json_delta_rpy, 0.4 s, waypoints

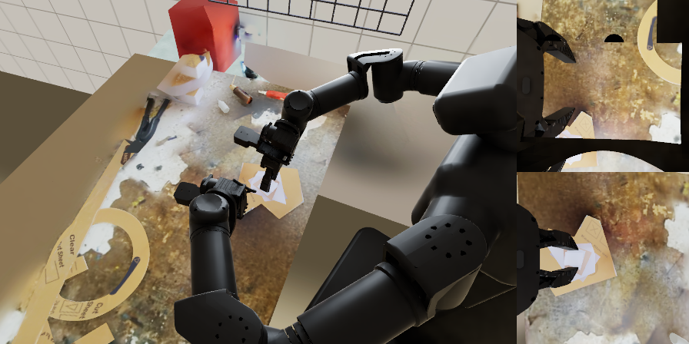R 447 46 32, 10 3 -100, 22 -98 0, 45. L 420 274 79, 0 1 -100, 34 -94 -1, 108. Camera 106 524 942, 36 -44 -82, -78 -63 0

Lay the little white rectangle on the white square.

{"right": {"position": {"x": -0.5, "y": -0.5, "z": 32.4}, "rotation": {"roll": 0.2, "pitch": 0.0, "yaw": 0.1}, "grip": 0.60}, "left": {"position": {"x": -0.3, "y": -0.1, "z": 0.4}, "rotation": {"roll": -0.1, "pitch": -0.1, "yaw": 0.8}}}
